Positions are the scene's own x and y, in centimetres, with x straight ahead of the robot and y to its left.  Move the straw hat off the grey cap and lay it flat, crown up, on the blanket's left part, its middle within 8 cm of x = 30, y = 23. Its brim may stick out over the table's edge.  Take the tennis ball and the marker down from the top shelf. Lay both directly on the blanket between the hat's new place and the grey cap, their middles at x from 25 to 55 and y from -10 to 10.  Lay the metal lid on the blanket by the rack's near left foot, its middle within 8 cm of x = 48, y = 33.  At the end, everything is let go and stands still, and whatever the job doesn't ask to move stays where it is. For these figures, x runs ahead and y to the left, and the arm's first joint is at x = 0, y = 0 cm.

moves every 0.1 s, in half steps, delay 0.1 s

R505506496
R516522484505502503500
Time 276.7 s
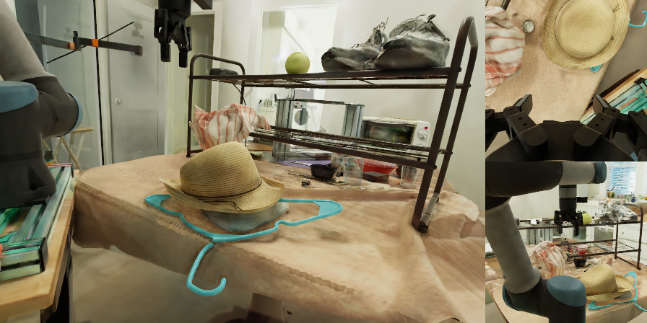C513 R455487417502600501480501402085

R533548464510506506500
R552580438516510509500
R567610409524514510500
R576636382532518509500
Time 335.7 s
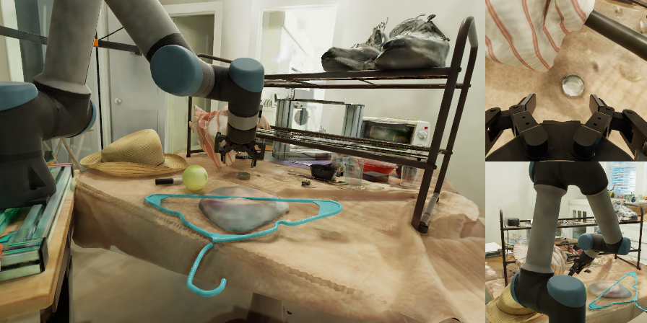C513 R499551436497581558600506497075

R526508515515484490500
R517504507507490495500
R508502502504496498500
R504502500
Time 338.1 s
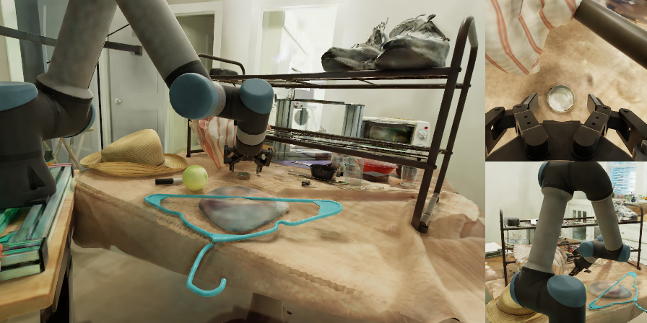C513 R504557442497577564600499506070

R494510510
R492510509
R492510509
R492508509
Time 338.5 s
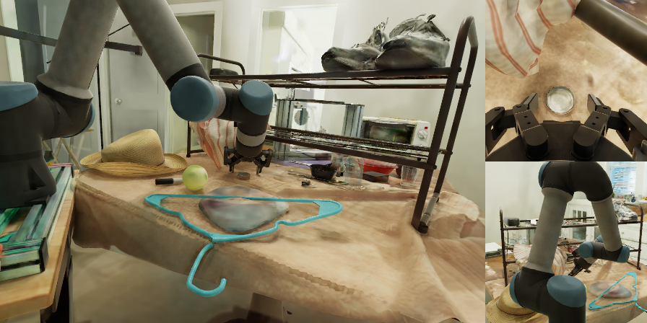C513 R504558443497577564600499506070

R492508509
R492508509
R492508509
R494510510
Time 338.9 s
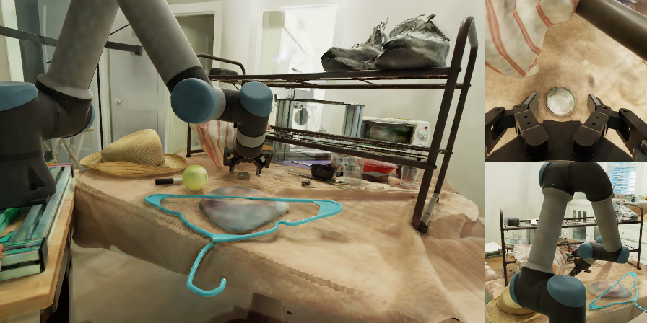C513 R503559443497577564600499506070

R492508509
R493506508
R494504506
R494504506
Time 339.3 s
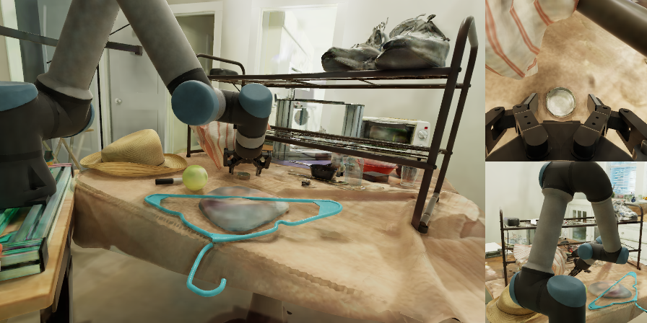C513 R503559444497577564600500506070

R494504506
R495502504
R495502504
R496500502
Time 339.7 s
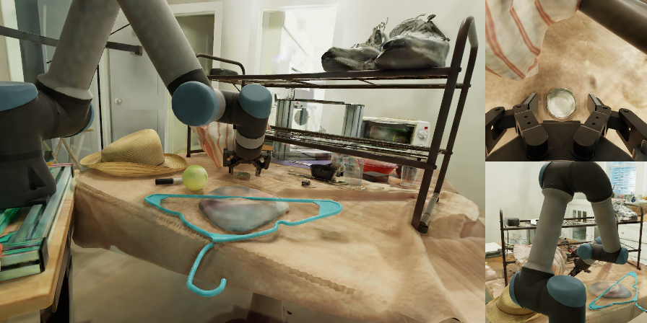C513 R503560444496577564600500506070

hold
hold
hold
hold
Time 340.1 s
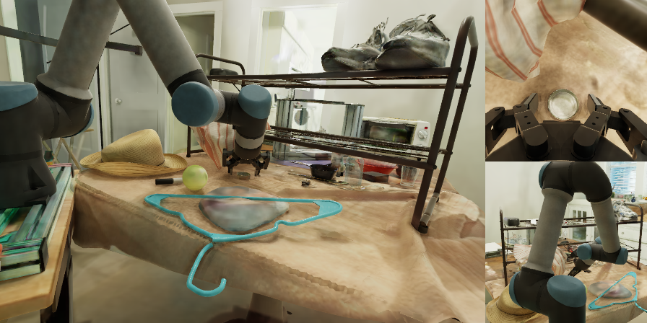C513 R502560445496577564600500506070

hold
R501500498500500500460
R501500498500500500460
R501500498500500500460
hold
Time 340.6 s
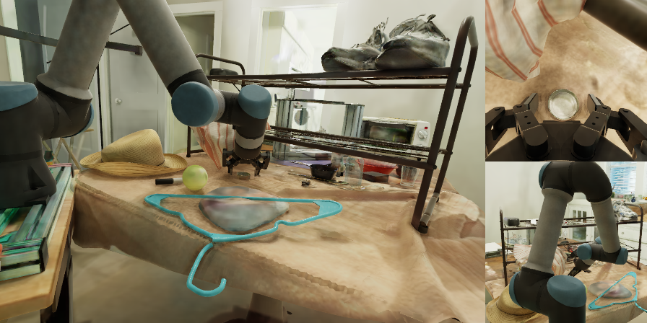C513 R502560445496577564600500506061

R501500498500500500460
R501500498500500500460
R501500498500500500460
R501500498500500500460
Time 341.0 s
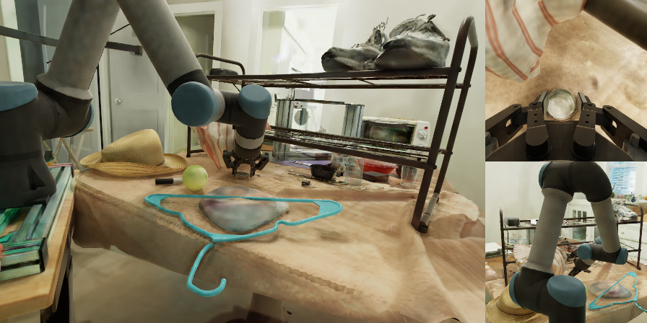C513 R502560445496577564600500506041

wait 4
R502490492
R502480485
R501472478
R502466473
R502470476
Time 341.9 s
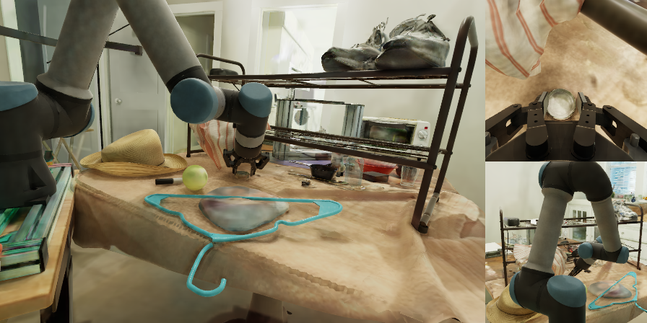C513 R502558443496577564600501506041

R502468476
R502466476
R502464473
R503462471
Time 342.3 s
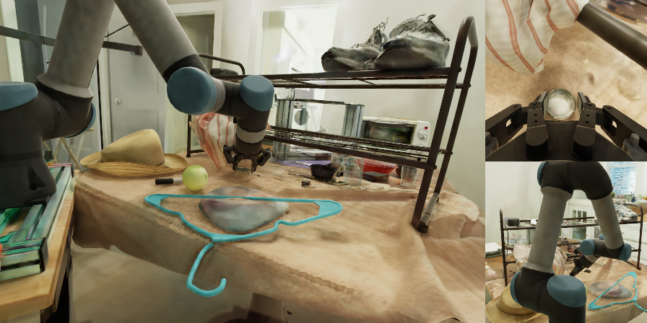C513 R503555440496577564600501506041

R502468476
R503476483
R501484491
R502490497
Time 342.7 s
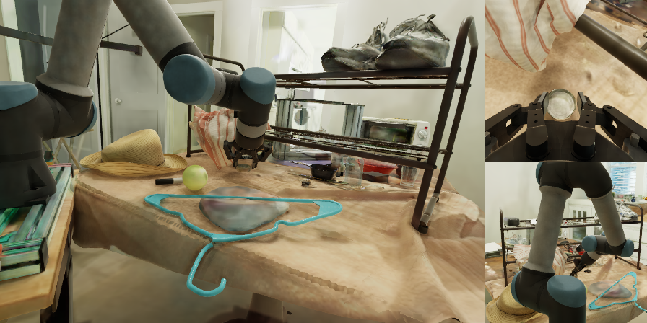C513 R503551437496577564600501506041

R501494498
hold
hold
hold
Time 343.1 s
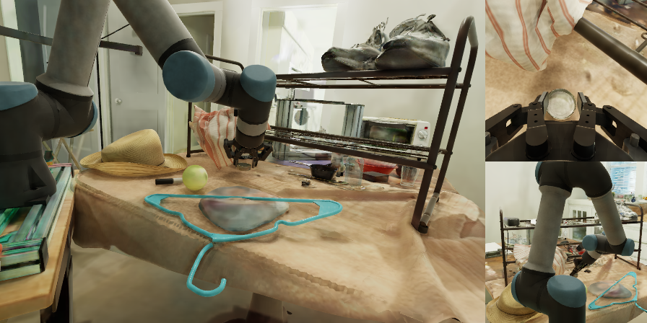C513 R503550436496577564600501506041

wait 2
R496496500500502500490
R483486497495506501490
R463468492489514507490
R437452484481526509490
R411436478473536514490
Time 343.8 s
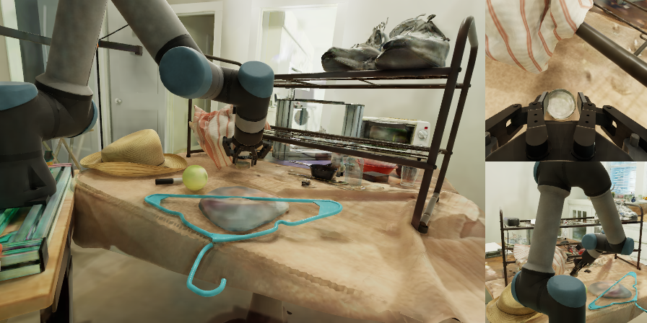C513 R502548436497578563600501504041

R386428473469548517490
R367426466465558517490
R352430460463566515490
R345438456464572514490
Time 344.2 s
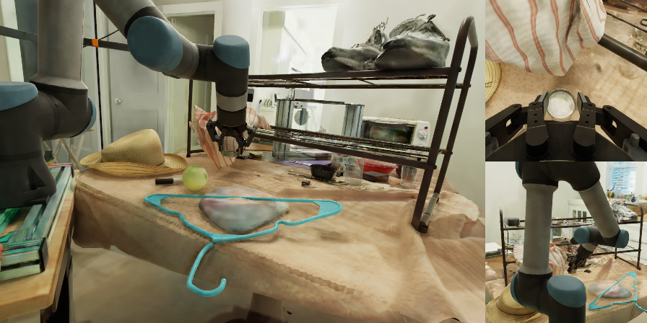C513 R490540433503585553599506485041

R344450450466574510490
R348464451469576505490
R360478450473572503490
R376490455478566499490
